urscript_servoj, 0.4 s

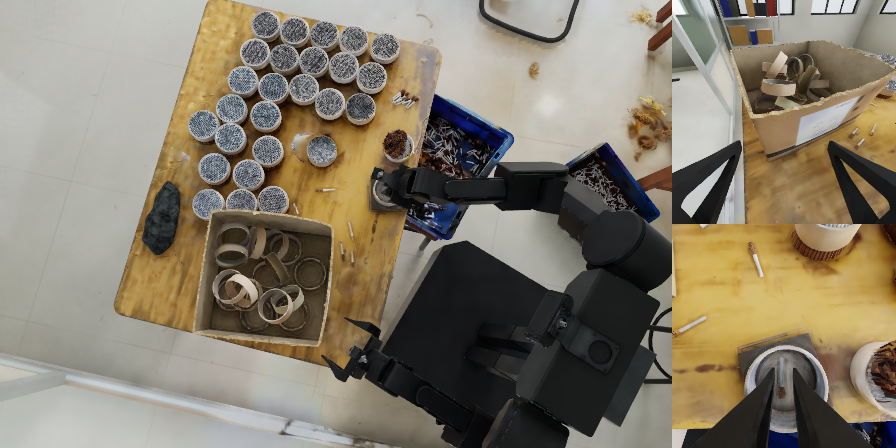R joints -20 25 35 -96 -29 -19 70, 459 -168 33, 47 13 -87, 27 -96 0, 20. L joints -14 -5 2 124 5 1 -41, 366 231 137, 93 1 -37, 0 -100 -1, 99. Camera 405 178 1413, 9 -14 -99, -85 -53 0
servoj([-0.3575, 0.4370, 0.6190, -1.6805, -0.5083, -0.3401, 1.2210]) # right
rq_move(205) # right
servoj([-0.2519, -0.0951, 0.0398, 2.1657, 0.0941, 0.0199, -0.7178]) # left
rq_move(2) # left

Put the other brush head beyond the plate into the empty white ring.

servoj([-0.4127, 0.4507, 0.6182, -1.6987, -0.5491, -0.2834, 1.2820]) # right
rq_move(203) # right
servoj([-0.2462, -0.0916, 0.0360, 2.1690, 0.0891, 0.0213, -0.7259]) # left
